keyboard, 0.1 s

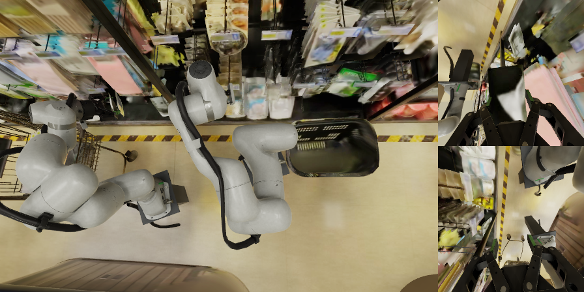R -160 1004 357, -11 99 -2, 23 0 -97, 75. L -613 1089 428, 57 74 35, -53 0 85, 76. Camera 1687, -10 98 20, 99 10 0

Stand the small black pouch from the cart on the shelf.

R> x1 L> d9 f11 w2 x40
